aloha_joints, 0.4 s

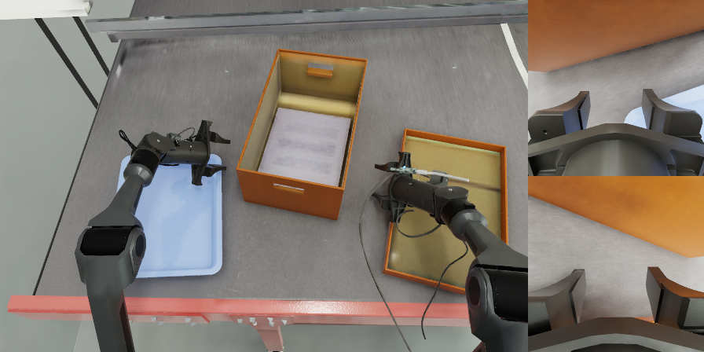R joints -5 107 -62 78 28 17, 467 -235 57, 64 39 -66, 75 -13 65, 60. L joints -1 131 -107 -48 50 -39, 555 163 62, 42 -56 -71, -75 22 -62, 61. Camera 0 -16 867, 51 7 -85, 2 -100 -7
[-0.016, 2.283, -1.862, -0.840, 0.876, -0.688, 0.71, -0.083, 1.867, -1.073, 1.357, 0.487, 0.304, 0.71]

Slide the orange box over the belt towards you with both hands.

[-0.035, 2.314, -1.951, -0.905, 0.925, -0.689, 0.71, -0.083, 1.879, -1.128, 1.412, 0.564, 0.303, 0.70]
